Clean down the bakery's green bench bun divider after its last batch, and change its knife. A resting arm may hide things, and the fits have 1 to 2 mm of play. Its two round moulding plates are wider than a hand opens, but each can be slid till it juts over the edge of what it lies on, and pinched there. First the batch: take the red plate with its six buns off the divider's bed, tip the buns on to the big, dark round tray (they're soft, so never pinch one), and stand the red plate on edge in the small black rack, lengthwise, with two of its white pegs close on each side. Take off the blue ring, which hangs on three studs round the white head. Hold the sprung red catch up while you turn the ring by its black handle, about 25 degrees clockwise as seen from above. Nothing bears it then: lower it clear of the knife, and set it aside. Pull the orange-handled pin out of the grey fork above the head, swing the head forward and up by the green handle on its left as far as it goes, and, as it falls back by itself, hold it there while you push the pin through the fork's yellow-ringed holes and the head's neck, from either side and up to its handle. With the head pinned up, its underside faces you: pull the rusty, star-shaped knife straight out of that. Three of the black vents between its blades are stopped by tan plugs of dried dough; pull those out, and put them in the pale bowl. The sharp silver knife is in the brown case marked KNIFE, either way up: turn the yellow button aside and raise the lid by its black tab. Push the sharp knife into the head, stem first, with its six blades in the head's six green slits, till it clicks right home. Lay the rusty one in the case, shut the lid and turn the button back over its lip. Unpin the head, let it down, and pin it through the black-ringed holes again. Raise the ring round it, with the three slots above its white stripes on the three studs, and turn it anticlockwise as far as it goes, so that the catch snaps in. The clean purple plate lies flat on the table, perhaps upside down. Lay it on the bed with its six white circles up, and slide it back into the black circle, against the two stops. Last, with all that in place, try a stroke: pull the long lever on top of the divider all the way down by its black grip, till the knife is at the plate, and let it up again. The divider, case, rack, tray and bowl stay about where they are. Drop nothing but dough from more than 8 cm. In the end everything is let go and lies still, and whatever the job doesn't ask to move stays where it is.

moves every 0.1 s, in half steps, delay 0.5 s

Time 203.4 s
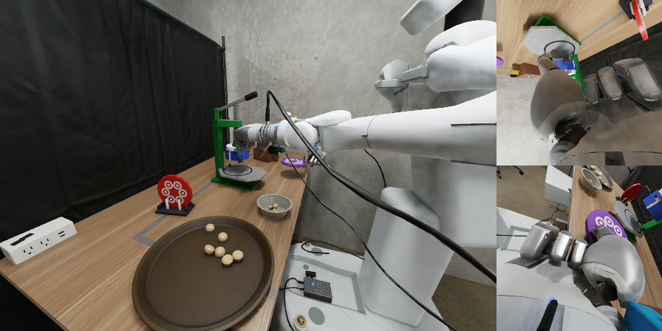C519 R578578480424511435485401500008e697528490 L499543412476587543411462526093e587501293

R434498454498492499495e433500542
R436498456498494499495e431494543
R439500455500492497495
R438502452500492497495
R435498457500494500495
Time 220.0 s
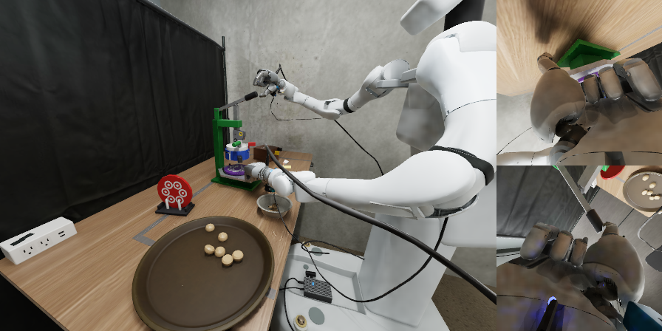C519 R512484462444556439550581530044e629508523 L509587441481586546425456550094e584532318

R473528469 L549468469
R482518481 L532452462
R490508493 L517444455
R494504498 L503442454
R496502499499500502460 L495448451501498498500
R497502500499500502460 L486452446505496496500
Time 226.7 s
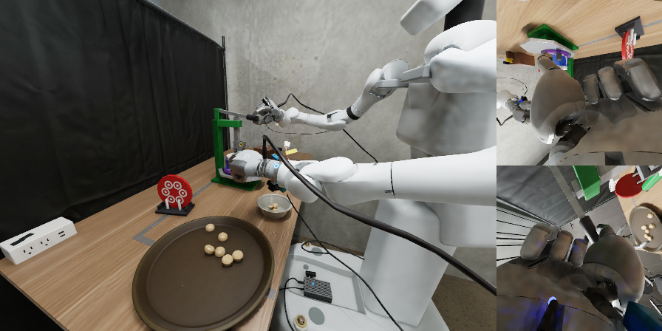C519 R508513454423539449513588546023e632523514 L496558397480577561407466512094e597509293

R494456505491500475490
R494462505490500477490
R492466507493498480490
R492470507493498482490
R496484505499500489528
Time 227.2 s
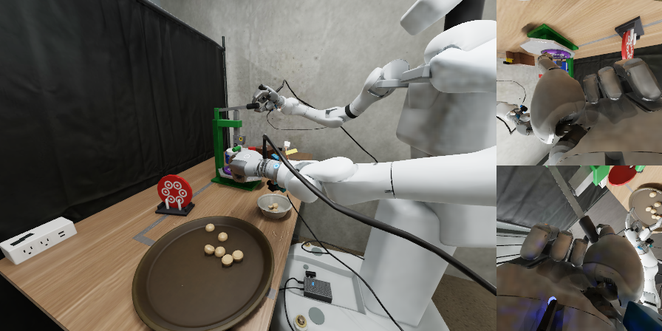C519 R508501454433549444533587537023e629519516 L496558397480577561407466512094e597509293

R499498502501500496528
R502502501500500500522
hold
hold
hold
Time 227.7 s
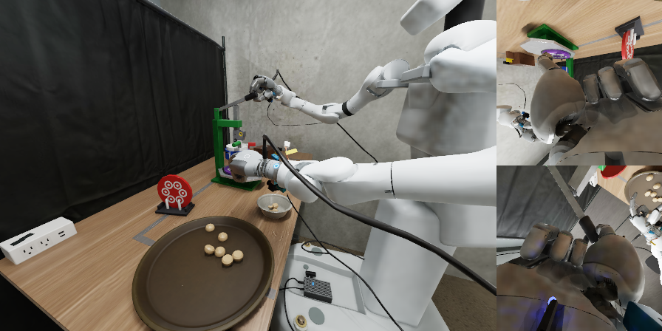C519 R506491455443555439549582530024e625514518 L496558397480577561407466512094e597509293

hold
R515488514
R528474529
R541466545
R548470549
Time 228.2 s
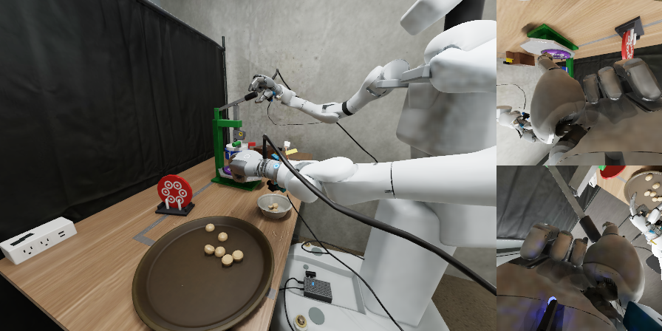C519 R506491455443555439549582530045e625513519 L496558397480577561407466512094e597509293

R530486530
R534498528
R548506532
R551504542
R530504526
R525504520
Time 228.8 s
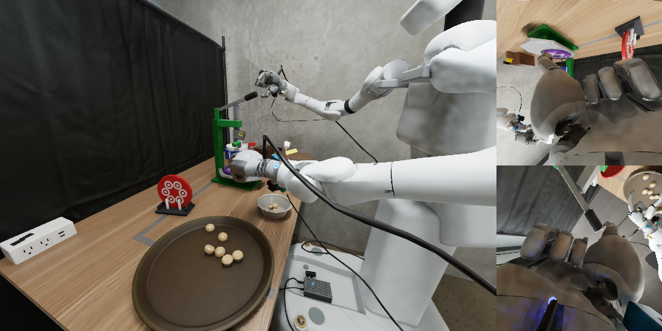C519 R514485463443555439548583529045e632509523 L496558397480577561407466512094e597509293

R528504519
R527504521
R522502517
R519502512
R514502511
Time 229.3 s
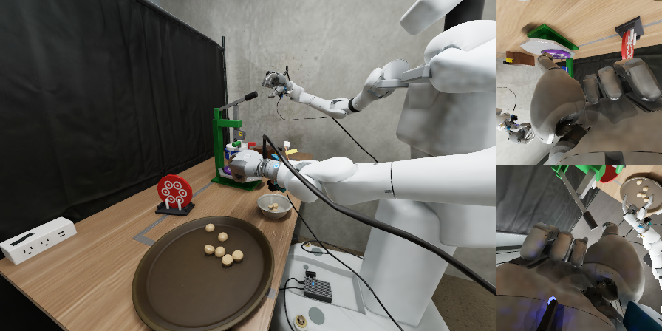C519 R524485471443555439549582530045e641507526 L496558397480577561407466512094e597509293

R514502508
R514502508
R514502511
R511502509
R505500506
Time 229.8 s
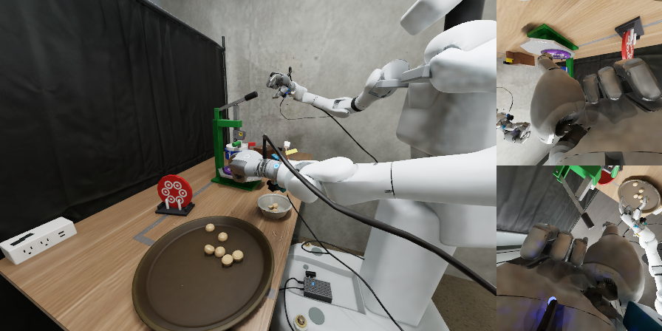C519 R528486474443555439549582530045e646506527 L496558397480577561407466512094e597509293

hold
hold
hold
hold
hold
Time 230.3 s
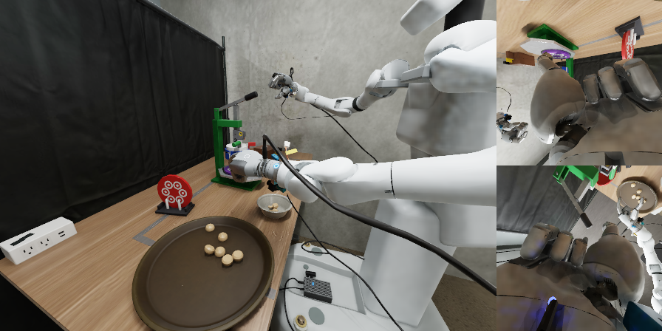C519 R531486476443555439548582530045e648505527 L496558397480577561407466512094e597509293

hold
hold
hold
hold
hold
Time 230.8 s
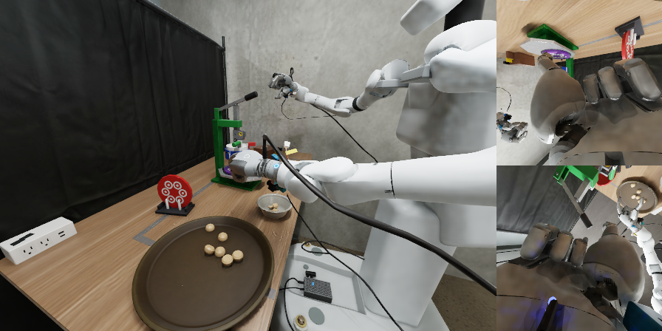C519 R531486476443555439549582530045e648505527 L496558397480577561407466512094e597509293

hold
hold
hold
hold
hold
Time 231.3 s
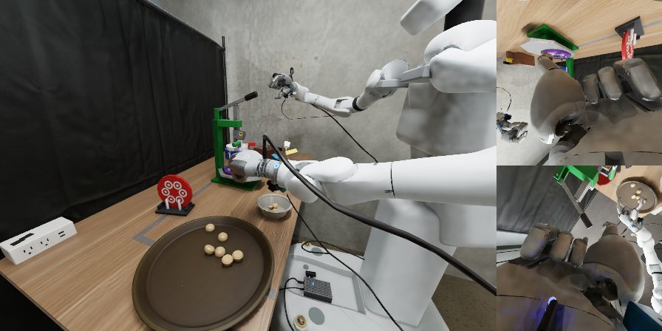C519 R531486477443555439549582530045e648505527 L496558397480577561407466512094e597509293

hold
hold
hold
hold
hold
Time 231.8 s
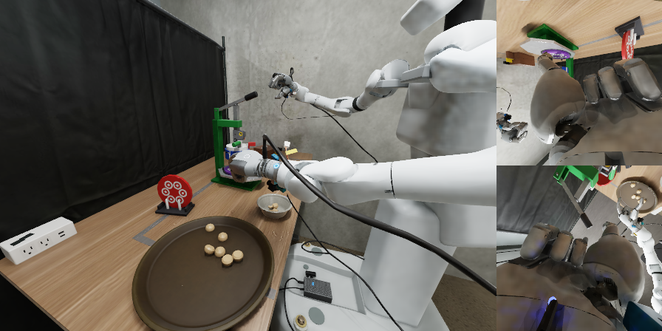C519 R531486477443555439549582530045e648505527 L496558397480577561407466512094e597509293

done
